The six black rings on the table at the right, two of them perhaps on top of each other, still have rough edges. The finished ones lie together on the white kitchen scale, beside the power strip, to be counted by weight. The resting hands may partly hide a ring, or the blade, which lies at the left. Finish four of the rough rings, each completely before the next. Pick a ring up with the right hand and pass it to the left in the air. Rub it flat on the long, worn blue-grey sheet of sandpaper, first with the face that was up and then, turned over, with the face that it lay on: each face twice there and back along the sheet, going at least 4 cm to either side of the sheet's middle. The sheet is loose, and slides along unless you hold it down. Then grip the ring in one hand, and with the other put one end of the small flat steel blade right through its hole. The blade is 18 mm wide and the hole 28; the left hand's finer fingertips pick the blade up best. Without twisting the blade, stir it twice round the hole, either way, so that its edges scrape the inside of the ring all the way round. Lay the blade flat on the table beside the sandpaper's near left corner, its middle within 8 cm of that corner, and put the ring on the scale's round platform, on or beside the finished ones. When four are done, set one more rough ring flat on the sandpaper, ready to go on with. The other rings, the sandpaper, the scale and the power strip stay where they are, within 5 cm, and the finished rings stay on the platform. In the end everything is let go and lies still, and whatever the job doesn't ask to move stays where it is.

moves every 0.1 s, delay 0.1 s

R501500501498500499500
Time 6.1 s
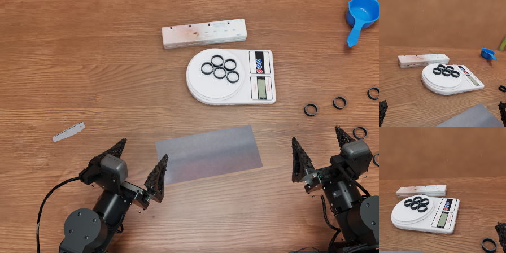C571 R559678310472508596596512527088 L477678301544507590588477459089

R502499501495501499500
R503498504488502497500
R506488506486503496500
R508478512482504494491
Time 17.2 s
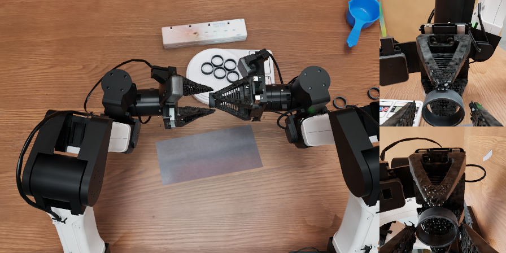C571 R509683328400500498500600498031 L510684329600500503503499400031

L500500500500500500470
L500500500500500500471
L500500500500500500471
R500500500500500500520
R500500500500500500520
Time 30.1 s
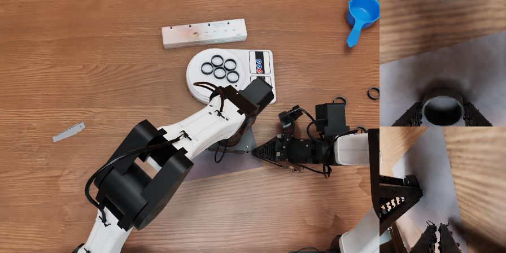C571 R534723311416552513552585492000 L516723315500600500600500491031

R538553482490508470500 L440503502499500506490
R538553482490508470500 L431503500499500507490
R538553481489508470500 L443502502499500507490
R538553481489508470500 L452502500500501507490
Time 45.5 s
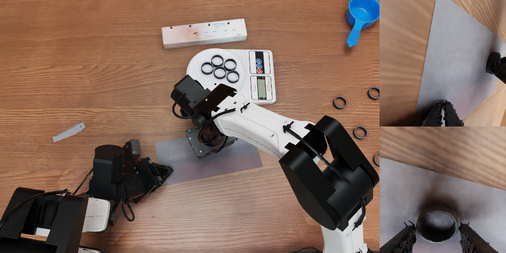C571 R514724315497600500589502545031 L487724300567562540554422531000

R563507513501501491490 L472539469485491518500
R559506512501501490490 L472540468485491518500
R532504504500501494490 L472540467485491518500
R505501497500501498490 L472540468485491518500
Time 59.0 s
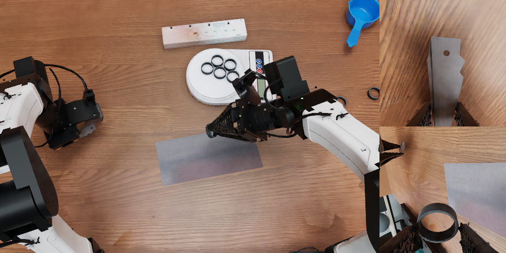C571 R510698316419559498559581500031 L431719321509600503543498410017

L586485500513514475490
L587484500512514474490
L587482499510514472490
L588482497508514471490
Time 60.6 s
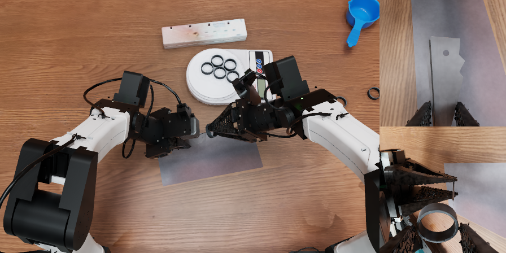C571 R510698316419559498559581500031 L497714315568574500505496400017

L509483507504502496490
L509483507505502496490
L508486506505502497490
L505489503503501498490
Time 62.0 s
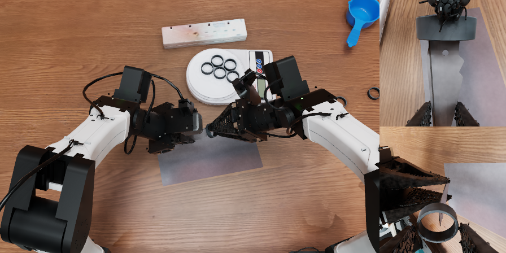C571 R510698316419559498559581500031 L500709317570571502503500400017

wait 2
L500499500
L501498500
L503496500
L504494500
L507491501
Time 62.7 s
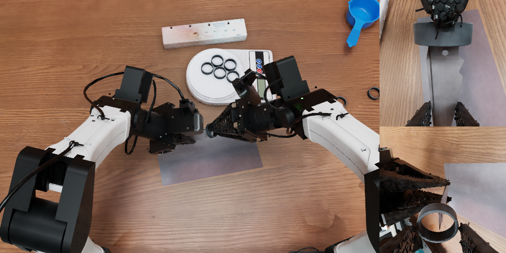C571 R510698316419559498559581500031 L501708316570571502503500400017

L509490502
L510491502
L509492502
L504496502
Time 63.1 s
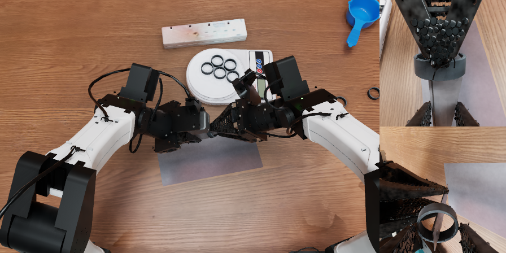C571 R510698316419559498559581500031 L504705316571570501502500400017

L500498503
L498501503
L498501503
L498501503
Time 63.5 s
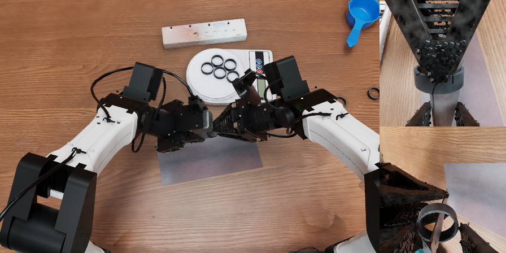C571 R510698316419559498559581500031 L505704316571570501503499400017

L498501503
L498501502
L499501501
hold
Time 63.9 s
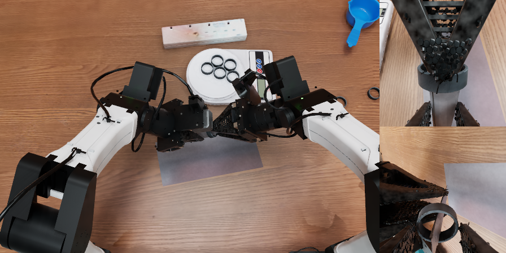C571 R510698316419559498559581500031 L505704317570571502503500400017

hold
hold
hold
L500500492
L499501484
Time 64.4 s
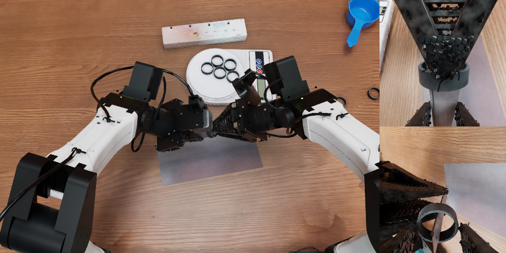C571 R510698316419559498559581500031 L505704317570571503503500400017

L495496486
L490494492
R502502501 L491492500
R503502502 L492489507
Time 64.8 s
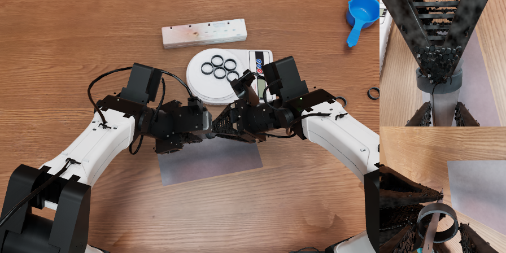C571 R508697315417556495556583500031 L503701315568573502504499400017

R504504504 L496493514501502497490
R505505504501502497490 L499498518502502497490
R506507502500502497490 L504509515500501497490
R505507499499501497490 L507514513500500497490
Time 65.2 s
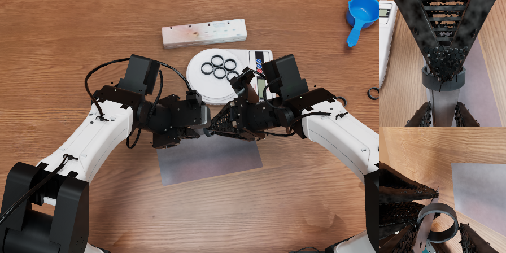C571 R509697316418557498557582502031 L503700317568573501502499400017

R503506497 L509520509
R501503495 L510524503
R498501492497498502490 L508527494497499499490
R494499490497497503490 L506530485494498500490
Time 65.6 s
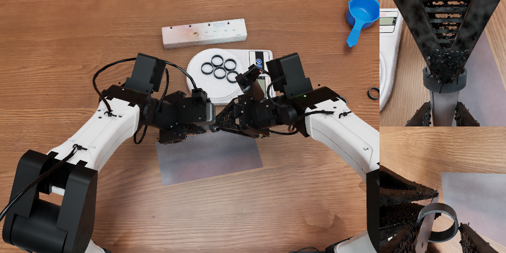C571 R512699319420561502561580500031 L506702321571571504501505400017

R494498490497496504490 L502528479493498501490
R494498491498497504490 L498526474492499502490
R495498494499497503490 L493516476493499502490
R495497497500498503490 L490506478495499502490
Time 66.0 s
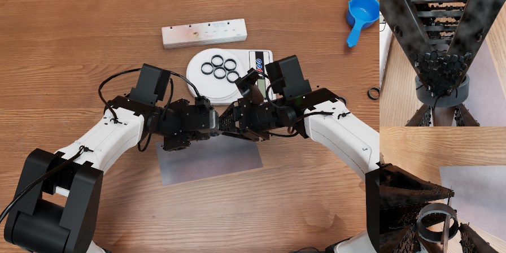C571 R511699317420560499560580499031 L508706317571570504503503400017

R496495501 L487497483496500502490
R498497502 L485491487496500501490
R501499505 L487488494497501499490
R504502508502503498490 L489484503500502498490
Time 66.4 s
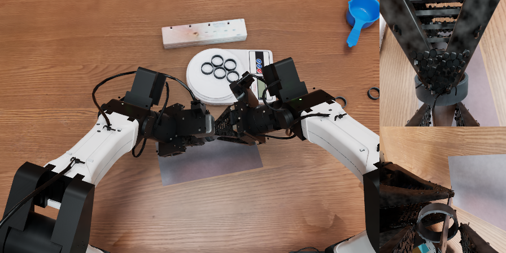C571 R508698314417556494556583500031 L504703314568573503505499400017

R505502508502503497490 L493486511501502497490
R505503506501503497490 L496488516502502496490
R506503505500503497490 L500496517502502496490
R505504504500502496490 L503503517501502496490
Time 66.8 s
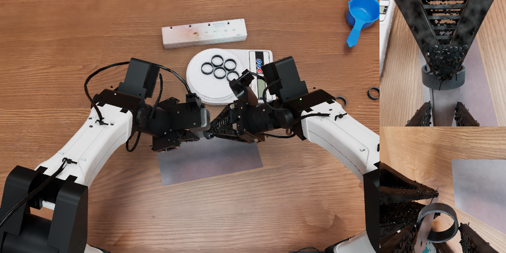C571 R508697315417555496555583502031 L502700316568574502503499400017

R504505502500502496490 L506510515500501496490
R502503500 L508516513500500497490
R501502497 L510520506
R498499495498499502490 L510524500
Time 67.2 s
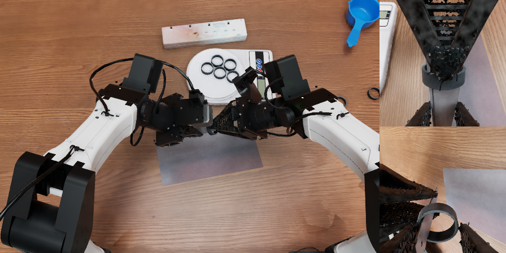C571 R511699319420560501560580501031 L505702320570572502501502400017

R495497492497497503490 L508526490497498499490
R493496490497496504490 L504528483495498500490
R492494492498496505490 L499524477493498501490
R493494496500497504490 L495517476493499502490
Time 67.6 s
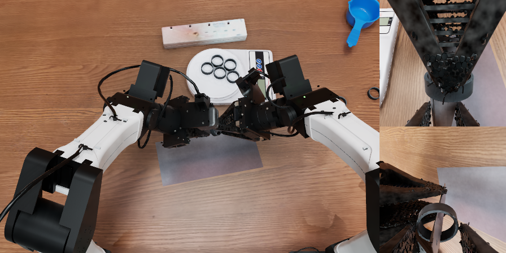C571 R512700317421561500561579499031 L508705319571570504502504400017

R495495497500498504490 L491507479495499502490
R496496499501499503490 L489500480496500502490
R498497501 L487494485496500501490
R500500503 L486489490497501499490
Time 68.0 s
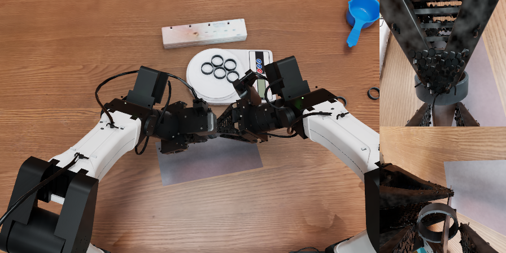C571 R509698315418557495557582499031 L506704315569572505504502400017

R504502506502502498490 L489487498498502498490
R506504508502503497490 L491484507500503497490
R506504506501503496490 L496488514501502497490
R506504506501503496490 L498493517502502496490
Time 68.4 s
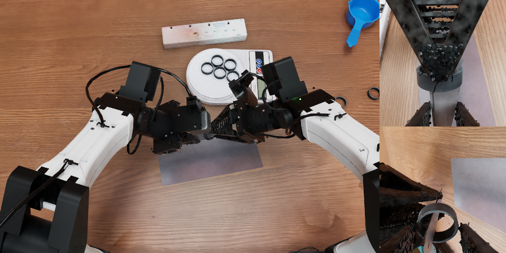C571 R508697315417555495555583501031 L502700315568574502504499400017

R506504504500503496490 L503503516501502496490
R505504504500502497490 L505507517501501496490
R503503502 L506512514501500497490
R501501499 L507514511
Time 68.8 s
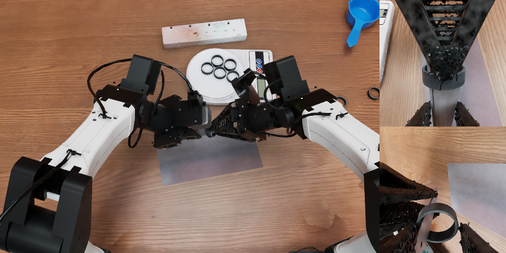C571 R509698316418558498558582501031 L504701317569573500502499400017

R499500497 L506516508
R496498495 L504514505
R495497494499498502490 L502516501497498500490
R494496494499497503490 L502517498497498500490
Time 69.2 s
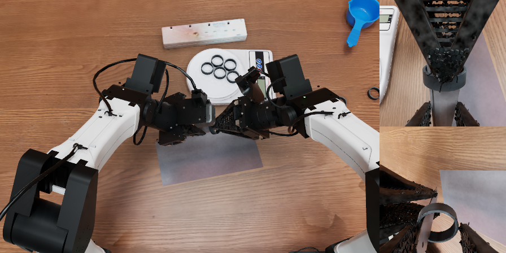C571 R511699318420560501560580500031 L506702319570571502501502400017

R494496493498497503490 L502519497497498500490
R494495493498497504490 L501520495496498500490
R494495495499497503490 L500522493496498501490
R495496496500498503490 L499522493495498501490
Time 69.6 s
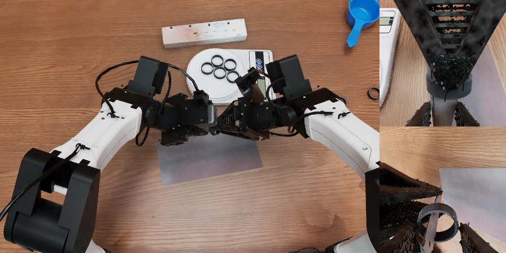C571 R512699318420561500561580499031 L507703320571570504502503400017

R495496496500498503490 L498521493495499502490
R495496497500498503490 L497519494495499502490
R496496497500498503490 L497519495496499502490
R497497498 L497519495496499502490
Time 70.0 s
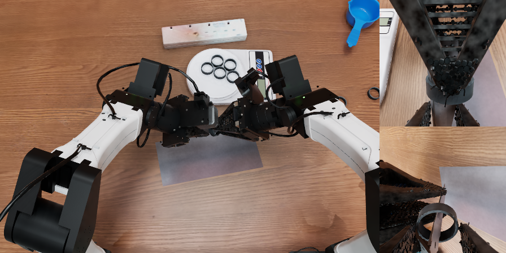C571 R511699317420560499560580499031 L508703319571570503502503400017

R496497497 L497519495496499502490
R496497498 L497519495496499502490
R497497497 L497519495496499502490
R497497497 L497519495496499502490
R497497497 L496518490496499502490
R497497497 L495517486496499502490
R497497497 L489514486495499502490
R497497499 L484509489496499503490
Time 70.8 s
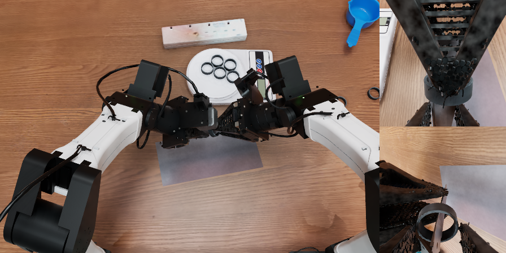C571 R511699316420560498560580499031 L508704318572570503502503400017

R499498501 L480513493497499502490
R502500503 L476518496
R504502504 L473527496498499502490
R505504504500502497490 L469533495497498504490
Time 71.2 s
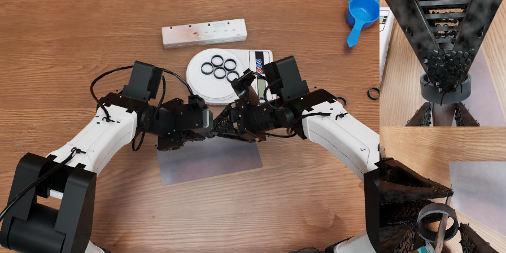C571 R509697315417556496556583501031 L504704317573569502501502400017

R506505505500503496490 L469534489496499508490
R506505505501503496490 L470535483495499511490
R506505506502503495490 L468532472493499517490
R506505507502502495490 L468527462492500521490
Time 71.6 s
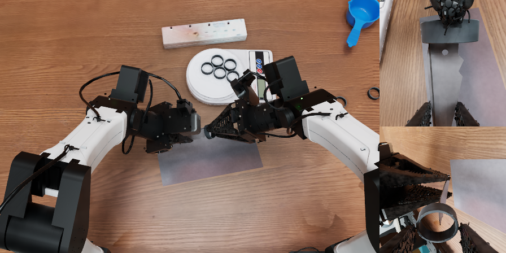C571 R509697315417556495556583500031 L497710314567574502503499400017

R507506514504502491490 L466520456494500525490
R507504522507501487490 L465515455497501527490
R508504536512498480490 L464517451498501530490
R510508545515496474490 L462519450498501532490
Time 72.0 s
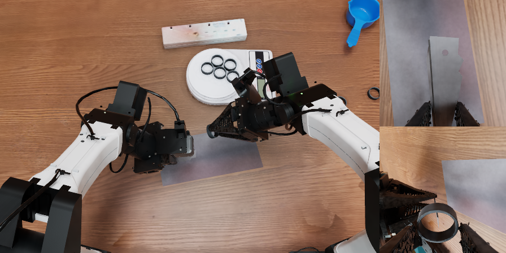C571 R511698318424565496565576500031 L487711301546589498503497400017

R511511551518492469490 L460520451499500532490
R514513553518490466490 L459519452500499532490
R516514554518487464490 L462519458500498529490
R517514555518485464490 L465518464501498526490
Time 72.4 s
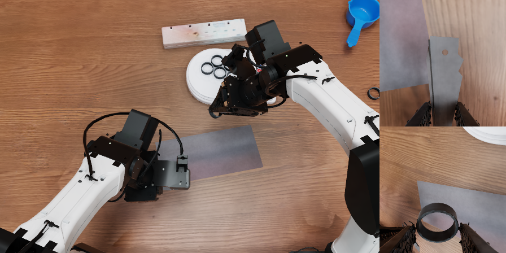C571 R513699331447585497584553515031 L479714286519598499500499400017

R518514554517483464490 L471521474501497520490
R519513553515482464490 L476523479500497516490
R519513548513483467490 L481525485499498512490
R518514544512484470490 L486526490498498508490
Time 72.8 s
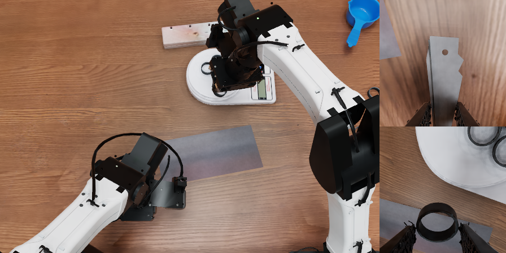C571 R516701345478597499591521535031 L473718281504600502501502400017

R515518531509489478490 L488525491497498506490
R512521522507492484490 L489525488495499505490
R510516513504496490490 L489520487495499505490
R507510509503498493490 L490515488496500505490
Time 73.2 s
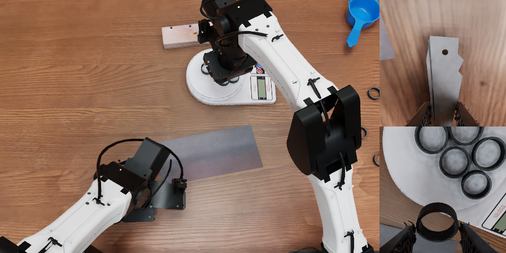C571 R519706350492600502589506544031 L473722282503600504502503400017

R504505508503499495490 L490512488496500504490
R503504508503500496490 L490512489496500504490
R503505507503500496490 L491512489496500504490
R502505507503500496490 L491512489496500504490
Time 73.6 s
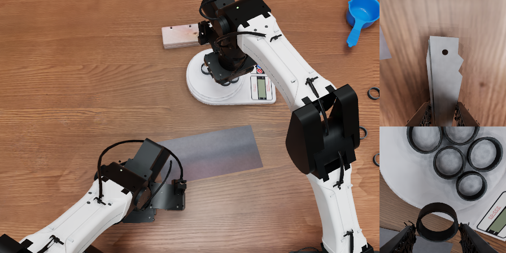C571 R520706351495600503589503545031 L472723281502600503502503400017

R502505506502500497490 L492509491496500503490
R501504504 L495505495
R501502503 L497503497
L498503497
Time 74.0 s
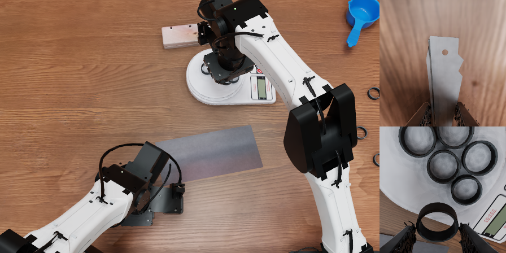C571 R521708352498600504589500546031 L471724279500600501502501400017

L498503497
L498503497
L498502497
L498502497
L498501497
L498499497
L498499497
L499499499
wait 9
R497506499 L499499500500500501534
R494512498500499500490 L500499500500500501534
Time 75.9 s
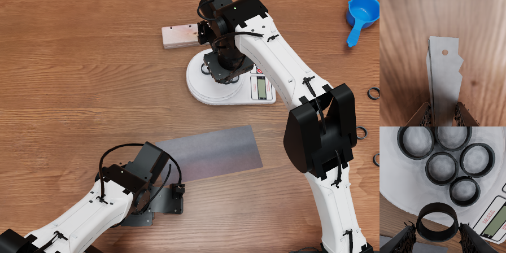C571 R520708353497600506589500546031 L471725278499600500502500400026

R495519495 L501499502501500500524
R498527490497499498490 L502499503
R502524488496499498490 L502493503
R504517489496500498490 L502487503
